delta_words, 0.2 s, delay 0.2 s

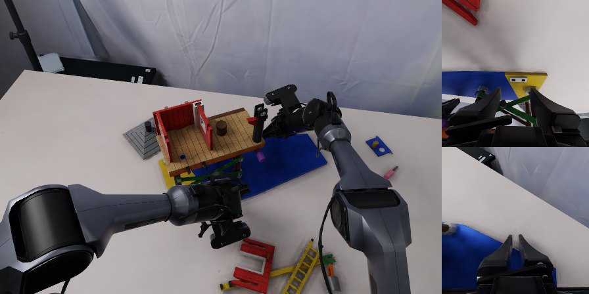R 148 699 610, -29 79 54, 88 0 48, 11. L -30 676 369, -15 87 48, -94 2 -35, 58. Camera 734, 0 79 61, 100 0 0

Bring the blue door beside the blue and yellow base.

R right 0 tipaway 0 open 1 L left 4 down 9 away 4 ccw 1 tipleft 1 open 1
